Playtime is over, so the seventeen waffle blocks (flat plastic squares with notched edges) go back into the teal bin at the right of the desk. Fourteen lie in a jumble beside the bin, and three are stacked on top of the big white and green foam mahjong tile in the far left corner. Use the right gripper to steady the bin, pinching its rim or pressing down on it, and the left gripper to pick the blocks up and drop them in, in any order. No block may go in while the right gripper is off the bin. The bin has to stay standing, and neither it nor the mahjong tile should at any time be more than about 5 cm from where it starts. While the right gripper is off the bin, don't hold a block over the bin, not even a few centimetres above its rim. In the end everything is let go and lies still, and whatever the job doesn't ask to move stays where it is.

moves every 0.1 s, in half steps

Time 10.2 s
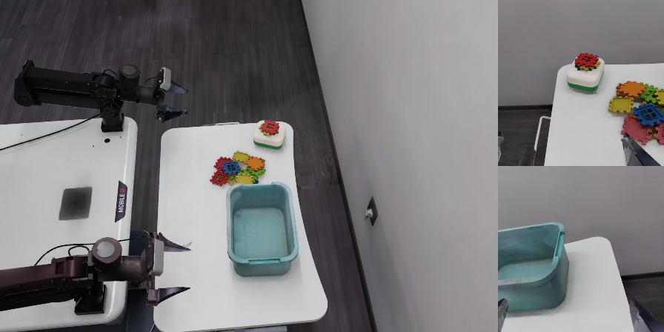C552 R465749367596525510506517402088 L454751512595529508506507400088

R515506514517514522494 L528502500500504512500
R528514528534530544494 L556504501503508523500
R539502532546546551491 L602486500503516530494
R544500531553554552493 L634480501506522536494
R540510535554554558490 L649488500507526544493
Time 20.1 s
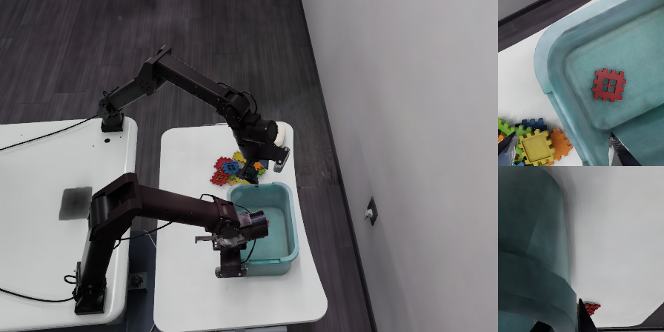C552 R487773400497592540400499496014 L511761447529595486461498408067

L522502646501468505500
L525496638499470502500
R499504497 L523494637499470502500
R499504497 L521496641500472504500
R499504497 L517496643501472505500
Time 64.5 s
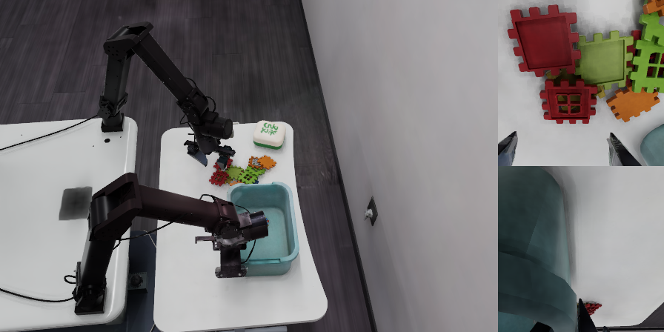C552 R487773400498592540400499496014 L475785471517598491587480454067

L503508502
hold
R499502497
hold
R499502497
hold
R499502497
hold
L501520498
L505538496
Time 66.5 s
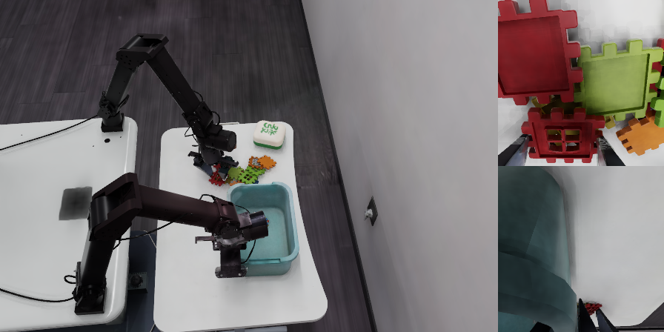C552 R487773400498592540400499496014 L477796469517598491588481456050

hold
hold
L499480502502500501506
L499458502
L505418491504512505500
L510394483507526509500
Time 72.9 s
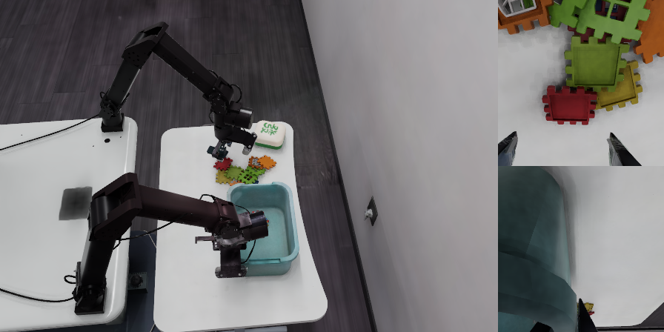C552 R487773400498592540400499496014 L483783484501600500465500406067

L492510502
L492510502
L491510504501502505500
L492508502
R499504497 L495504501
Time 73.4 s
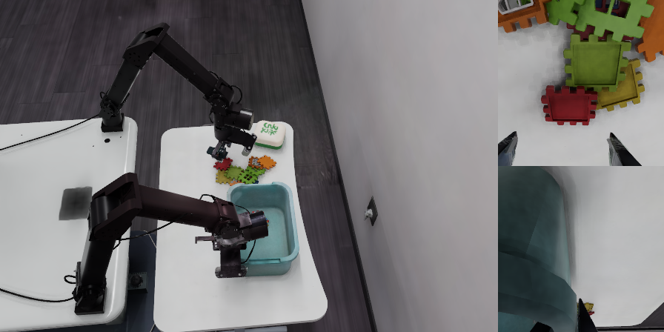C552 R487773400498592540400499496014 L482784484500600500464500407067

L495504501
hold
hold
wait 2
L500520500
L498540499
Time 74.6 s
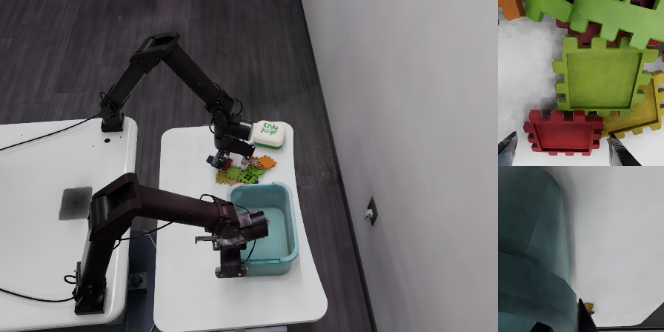C552 R487773400498592540400499496014 L481796484498600500464500407067

L504508498
L503502499498500499478
L503500499498500499478
L503500499498500499488
hold
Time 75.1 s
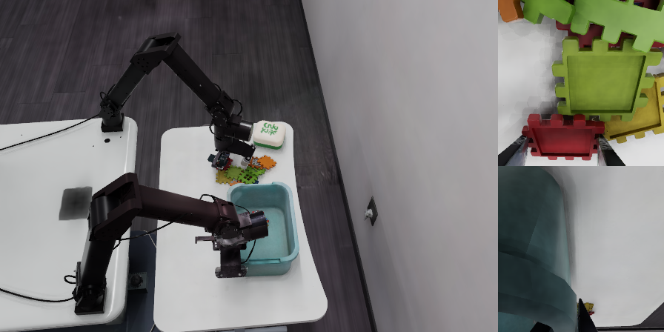C552 R487773400498592540400499496014 L481796484498600500464500407050

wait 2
L502478497500500500506
L503454495
L512414477
L517388459
L520384442
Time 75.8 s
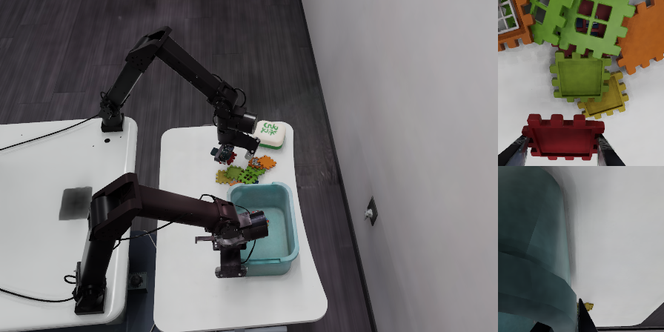C552 R487773400498592540400499496014 L486780478500600499462499407050

L518390439
L511418451502496504500
L502446466504496505500
L496474488504496505500
L494490499
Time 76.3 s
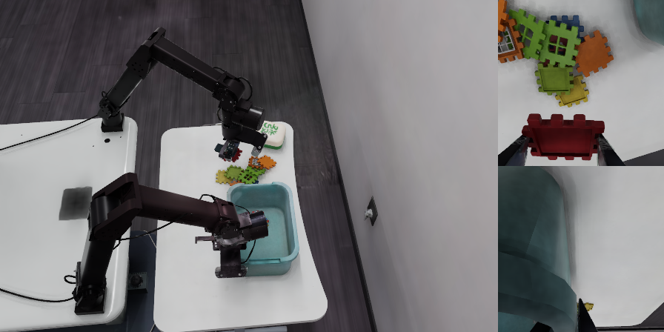C552 R487773400498592540400499496014 L489765468500600499463499407050

L495498504
hold
hold
hold
hold
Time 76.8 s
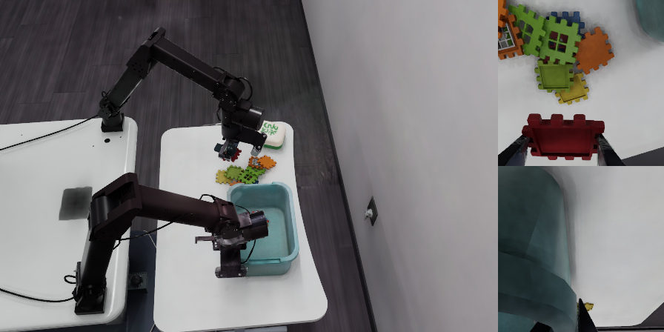C552 R487773400498592540400499496014 L489765469499600500464499407050

hold
hold
hold
hold
L510482476499504495500
L519464453494508490500
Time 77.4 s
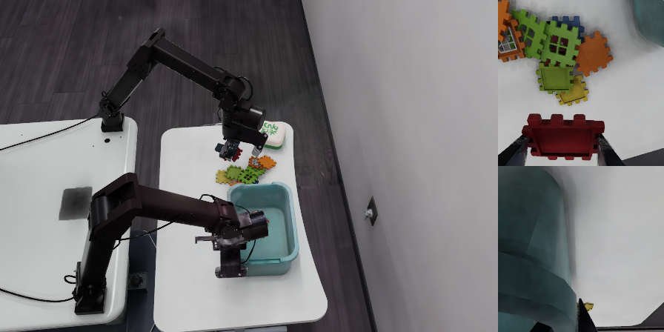C552 R487773400498592540400499496014 L490763466501600500463500407050

L534450411490512482500
L544448384486514480500
L549470366485516475500
L550488362482516471500
L552528373485516475500
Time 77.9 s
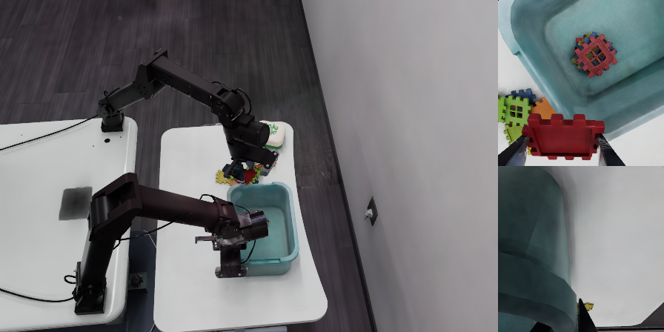C552 R487773400498592540400499496014 L501756437520597487451498413050

L555556384487516478500
L542580430491514480500
L527586467491512480500
L525552485491508480518
L528514484488506481518
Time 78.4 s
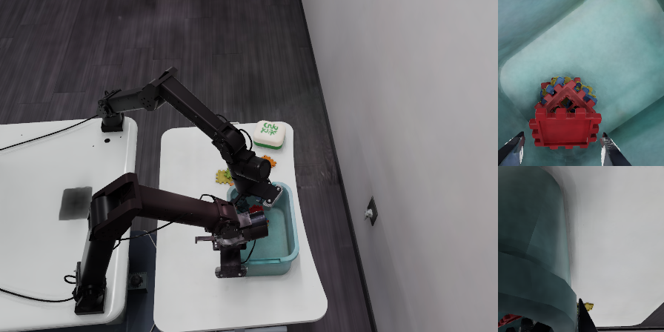C552 R487773400498592540400499496014 L506776425527594481444499417061

L521490489492504486510
L514486492493502491500
L509486496496502495500
L508486498496502495500
L507486497496502495500
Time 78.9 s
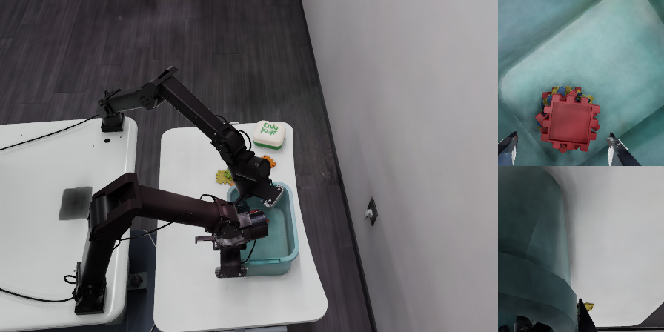C552 R487773400498591540400499496014 L507777425530593479443499418067

L508484495496502495500
L507488497
L503494499
L501494498
hold
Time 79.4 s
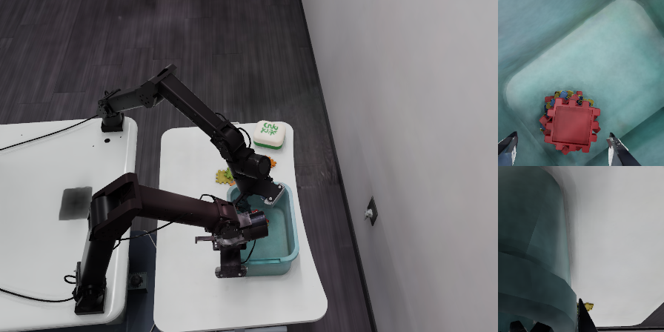C552 R487773400498591540400499496014 L509775424532592477443499418067

hold
L497474501502498504500
L499444502505494508500
L483430541507488516500
L459440585512486523500
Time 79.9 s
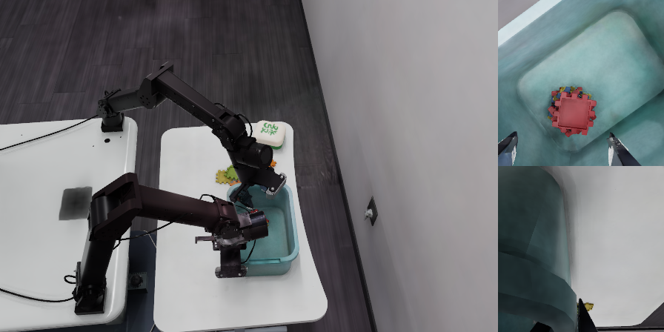C552 R487773400498591540400499496014 L507763427528594479445498417067

L448472623516482528500
L452496639514482527500
L449536637514482527500
L449554633512484526500
L455570615510486522500
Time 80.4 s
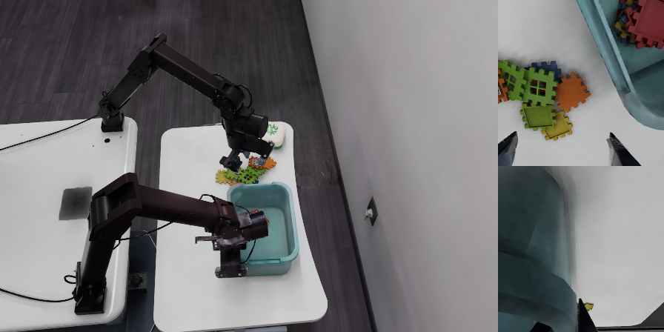C552 R487773400498591540400499496014 L496767460510599493459498409067

L463582606509486520500
L472584579509488517500
L481574556506490513500
L492556525504494509500
L493546512504496509500
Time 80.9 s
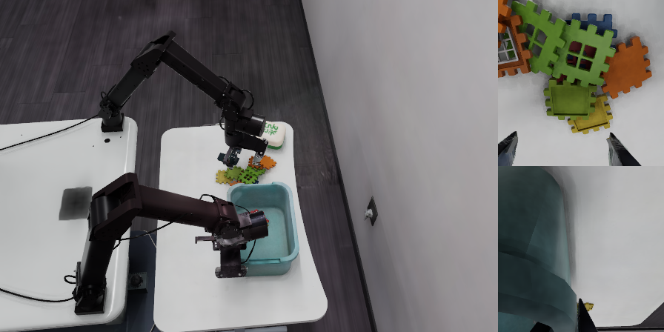C552 R487773400498591540400499496014 L491782475500600498467498406067

L495526501501498505500
L495514501
L495510501
L492508502
L492508502
L492508502
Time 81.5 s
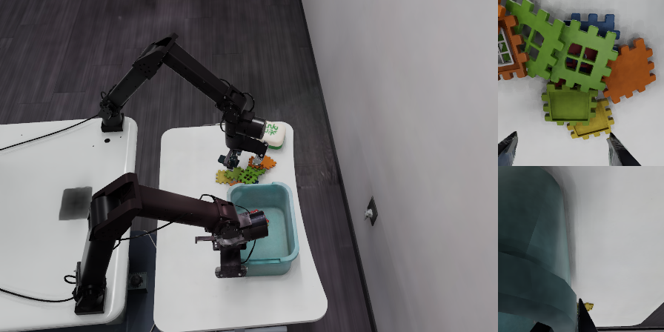C552 R487773400498591540400499496014 L491784475500600498467498406067

L493508503
L493506503
L496502502
hold
hold
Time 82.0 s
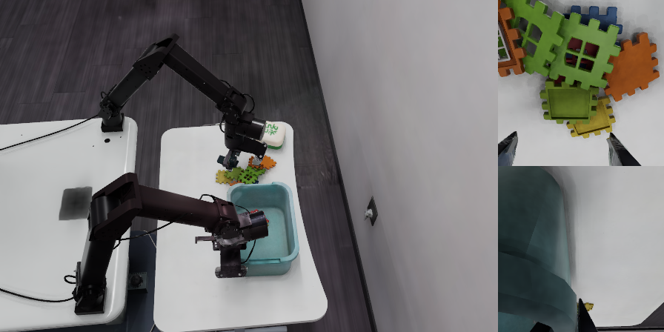C552 R487773400498591540400499496014 L490785475498600499467498406067

hold
hold
L501520498
L499540497
L498550496
L500544496
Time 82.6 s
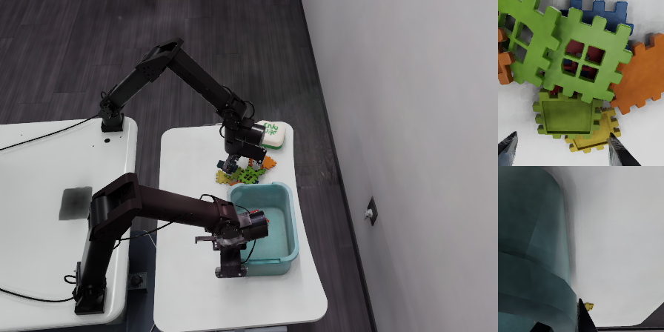C552 R487773400498591540400499496014 L489791475497600499467498406067

L503532495
L503524495
L502514497
L502510497
L501504498501502498479
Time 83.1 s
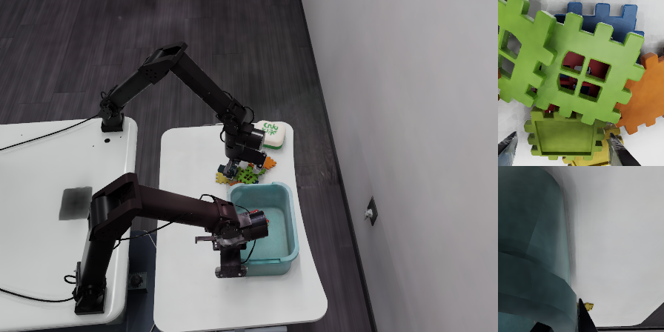C552 R487773400498591540400499496014 L489795475498600499467498406062

L499502497501502498479
L499502497501500498488
L501502498501500498495
L501502498501500498495
L501500498500502500495
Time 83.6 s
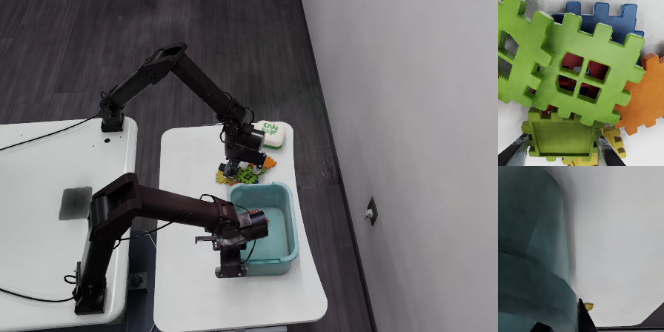C552 R487773400498591540400499496014 L489796475498600499467499406050

L502468497500500500505
L502436497
L504384489
L508350479501500498500
L501368479
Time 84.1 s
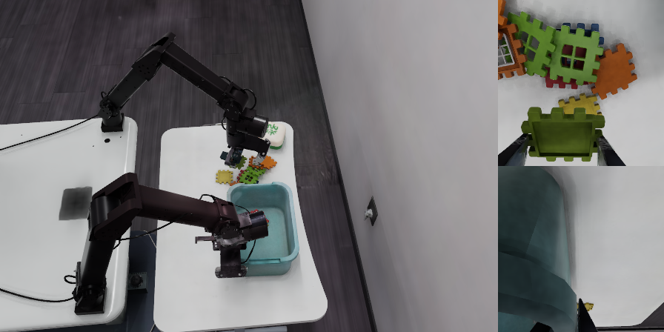C552 R487773400498591540400499496014 L492775471500600498467498406050

L494400487505500503500
L491450499506498506500
L492482505504498505500
L493500508
L497498505
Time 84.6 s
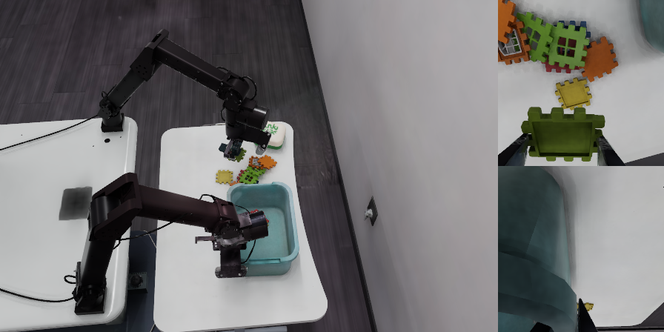C552 R487773400498591540400499496014 L492765469499600500467499406050

L499498506
L499498506
L500498504
hold
hold
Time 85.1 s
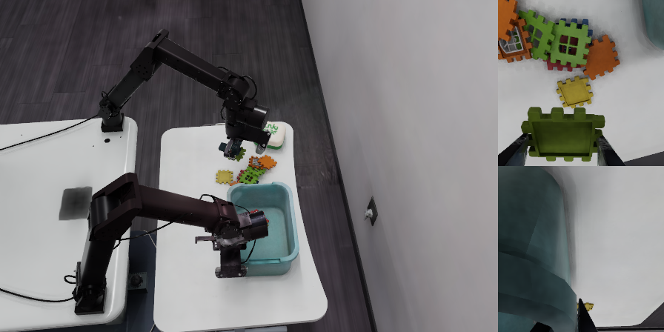C552 R487773400498591540400499496014 L491765470498600500467500406050

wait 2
L509488477495488497500
L516476454490476494500
L525468410480456490500
L531466381474442489500
L537478364469434489500
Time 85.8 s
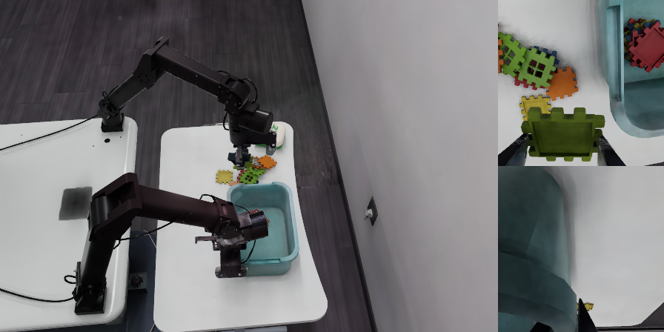C552 R487773400498591540400499496014 L498759453508599490495490401050

L540488363469430489500
L544512368469428489500
L546528372469428489500
L538548413475440487500
L529558452479450488500
